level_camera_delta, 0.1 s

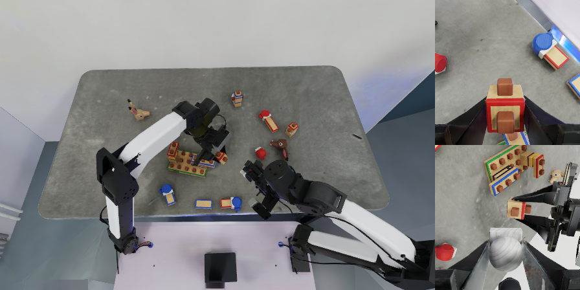R 98 673 271, -47 69 55, -63 -70 33, 31. L 16 753 358, 48 85 -23, -58 11 -80, 31. Camera 918, 0 88 48, 100 0 0

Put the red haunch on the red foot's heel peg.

R467505518501500501469 L488495497496506489469
